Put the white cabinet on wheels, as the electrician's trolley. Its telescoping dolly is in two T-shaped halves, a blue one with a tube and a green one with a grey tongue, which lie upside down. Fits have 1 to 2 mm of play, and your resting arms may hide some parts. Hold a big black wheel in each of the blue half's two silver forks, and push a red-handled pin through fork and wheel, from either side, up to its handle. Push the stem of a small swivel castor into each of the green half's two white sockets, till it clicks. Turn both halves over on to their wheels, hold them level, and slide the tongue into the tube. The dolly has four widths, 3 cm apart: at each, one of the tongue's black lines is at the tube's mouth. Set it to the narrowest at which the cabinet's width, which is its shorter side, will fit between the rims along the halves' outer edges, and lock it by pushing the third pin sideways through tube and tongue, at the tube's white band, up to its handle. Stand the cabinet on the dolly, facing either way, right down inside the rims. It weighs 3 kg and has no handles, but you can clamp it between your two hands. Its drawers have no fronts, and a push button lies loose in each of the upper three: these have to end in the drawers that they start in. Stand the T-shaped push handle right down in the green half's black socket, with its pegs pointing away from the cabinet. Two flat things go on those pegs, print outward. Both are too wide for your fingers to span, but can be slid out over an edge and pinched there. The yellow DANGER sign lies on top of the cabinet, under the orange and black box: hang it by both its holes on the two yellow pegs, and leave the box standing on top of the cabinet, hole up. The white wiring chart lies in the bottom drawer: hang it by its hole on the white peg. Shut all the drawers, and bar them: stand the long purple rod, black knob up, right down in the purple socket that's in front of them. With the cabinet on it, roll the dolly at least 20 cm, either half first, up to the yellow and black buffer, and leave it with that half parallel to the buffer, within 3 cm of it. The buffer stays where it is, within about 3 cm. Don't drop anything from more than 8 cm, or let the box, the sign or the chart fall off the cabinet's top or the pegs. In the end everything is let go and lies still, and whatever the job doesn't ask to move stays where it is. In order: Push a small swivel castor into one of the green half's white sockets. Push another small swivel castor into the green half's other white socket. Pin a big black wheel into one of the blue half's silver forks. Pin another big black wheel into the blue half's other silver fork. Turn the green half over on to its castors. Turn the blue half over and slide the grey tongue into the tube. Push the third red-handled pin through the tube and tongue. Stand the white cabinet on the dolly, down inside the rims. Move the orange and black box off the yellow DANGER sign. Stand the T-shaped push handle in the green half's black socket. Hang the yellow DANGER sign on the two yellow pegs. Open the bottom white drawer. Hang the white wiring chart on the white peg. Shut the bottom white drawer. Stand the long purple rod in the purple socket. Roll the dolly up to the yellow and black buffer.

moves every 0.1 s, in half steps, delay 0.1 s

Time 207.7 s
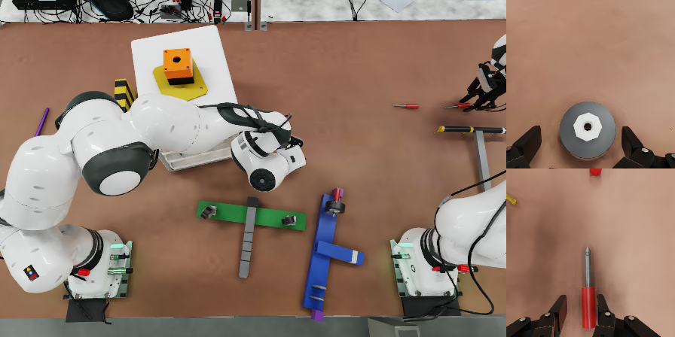C569 R706757413474597497490501599038e666622335 L535756367531574560589500454089e433629313

R508518512502500500462 L516520508500504502460
R506514512500500500462 L512516506500504502460
R506508510500500500464 L508510502500502502460
R506502508500500500481 L504502498500502502460
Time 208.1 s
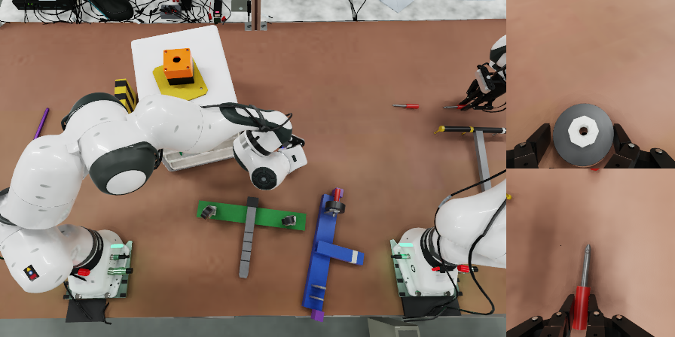C569 R707759414474597497490500599018e666624336 L537758369532574559588500453068e434631314

R502502504500500500484 L500498496500500500460
R500502500498500500484 L498498494500500500460
R500502498498500502484 L498498494500500500460
L498498494
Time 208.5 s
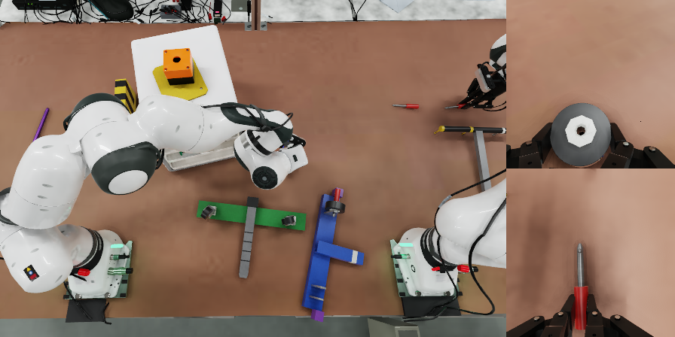C569 R707759415475597498490499599016e667624336 L538758369532574559588500452064e434632314

L496498496
R500502496 L496498496
R500500496 L496498496
R500500496 L496498496
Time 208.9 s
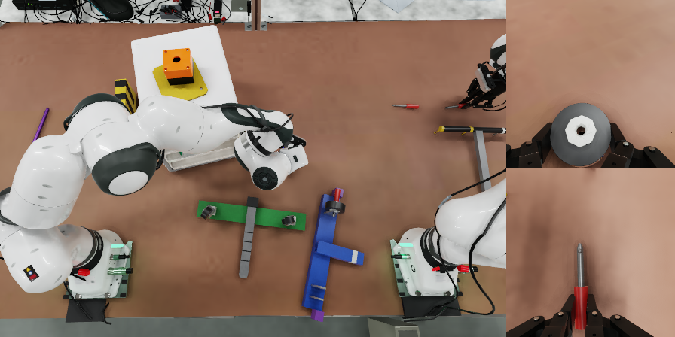C569 R707759415474597497489500599016e667625336 L538758369532574559588500452064e434632314

R500500496 L496498496
R500500496 L496498496
R500500496 L496498498
R500500496 L494498498
L494498498
L494498498
L494498498
L494498498
L494498500
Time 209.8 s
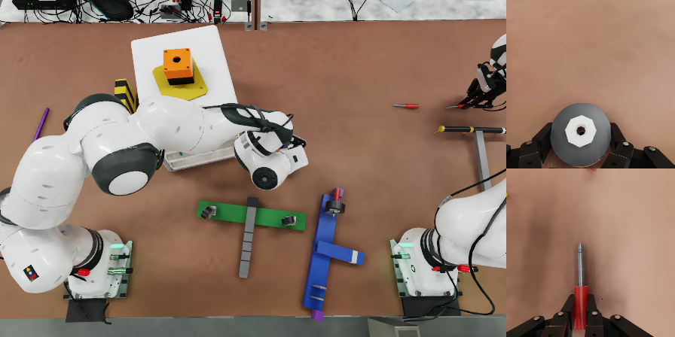C569 R707759415474596497490500599016e667625336 L538758368532574558588500452064e434632314

L496498500
L496498502
L498498504
L500498504
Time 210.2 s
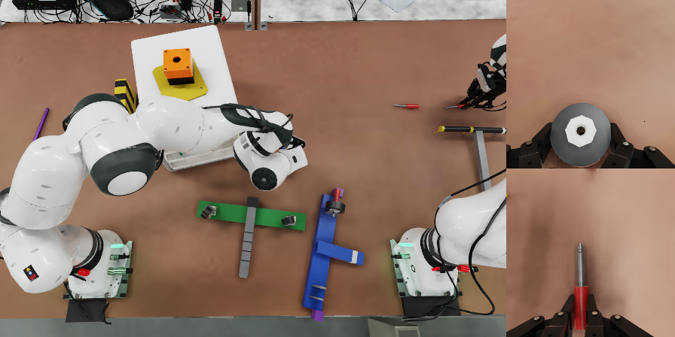C569 R707759415474596497490500599016e667625336 L537758368532575558588500452064e434631314

L500498504
L500498504
L500498504
L502498504
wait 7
R500470500 L502468502
R500442500 L502438502
R472394494498490494490 L504398480510518518490
R444350489496478488490 L500370456518536536490
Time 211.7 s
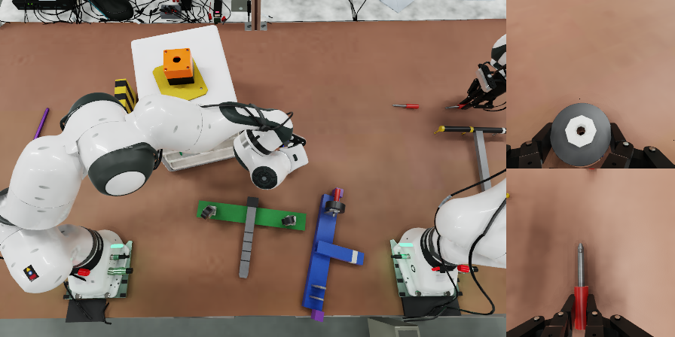C569 R707758415474596497489501599016e666624335 L538754369533574559587500451064e433629313

R400332477496470484490 L497366420526550550490
R364332461494468482490 L493372394530556554490
R343354437492470482490 L491392372529558558490
R337376419492470482490 L491410362531558560490
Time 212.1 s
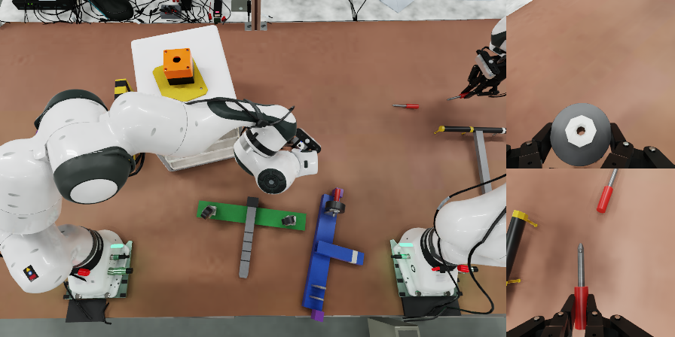C569 R695738415480598491474504596016e658613328 L541735359532573560570525433064e428619306

R339398405492470482490 L493424356531558562490
R341412397492470482490 L495432356529558562490
R343424389492472484490 L499440356529558564490
R347430385492472484490 L501446358527558564490
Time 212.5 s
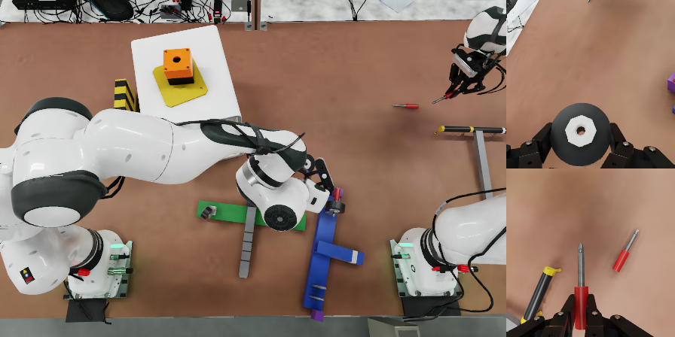C569 R671726404490598483458512590016e647601314 L543722337530572563534554423064e424611296

R353438377494472484490 L503454358527558564490
R357444373494474484490 L505460356525558564490
R363452369494474486490 L507466356525558564490
R367460365494474486490 L513470356525558564490
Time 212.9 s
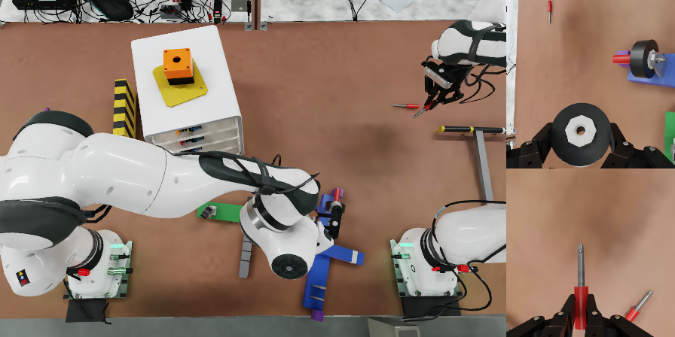C569 R646720388498597475446519582016e640595299 L544715315527570566491570429064e424608287

R375468363494474484490 L519476356523558564490
R379474361496474484490 L521486354523556566490
R385480359496476484490 L525500354521554568490
R387484357496476486490 L529516352519554570490
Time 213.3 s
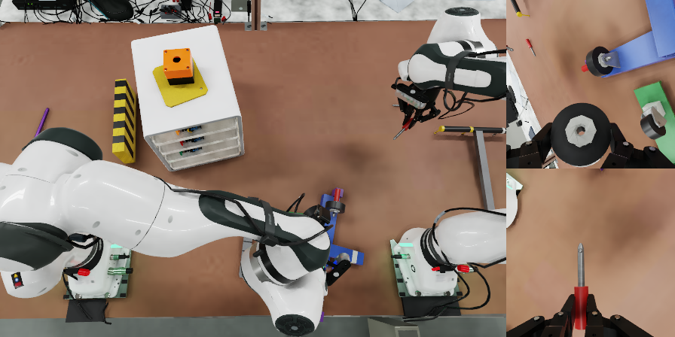C569 R624718369506595469435527571016e637592286 L544708293527567569449571451064e426609280

R389490355496478488490 L533532352517554570490
R389496353496480492490 L533542354517552572490
R391502353496482492490 L531554360517550572490
R393506351494482494490 L531562362517550574490
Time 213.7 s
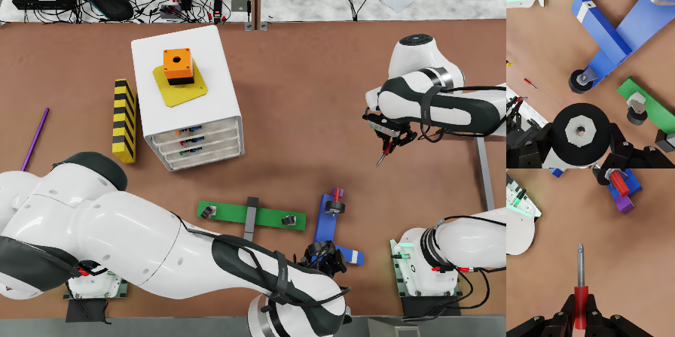C569 R606719347516592465428535560016e635592277 L547709271526566571418553480064e433615273

R397510351494482494490 L529576372517550574490
R401514351494482494490 L529586382515550572490
R405520353494482494490 L527592412513542564490
R407524353494484494490 L525592438511536556490
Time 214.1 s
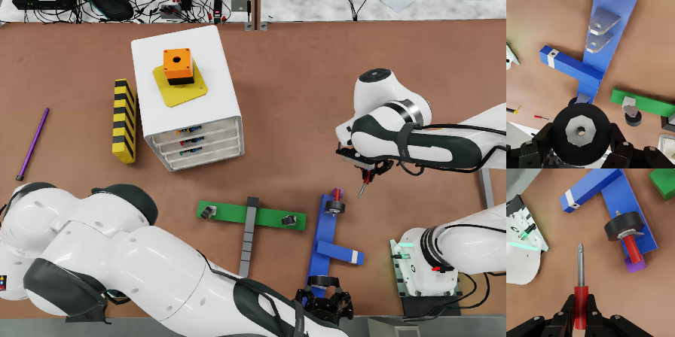C569 R589723324522589461422541548016e633592273 L548716252522566572403522510064e441625265

R407534353492484494490 L524582468510526540490
R407542353492484496490 L522572488506516528490
R405556353490484496490 L520556498504508516490
R405564353488484496490 L516542502502504510490
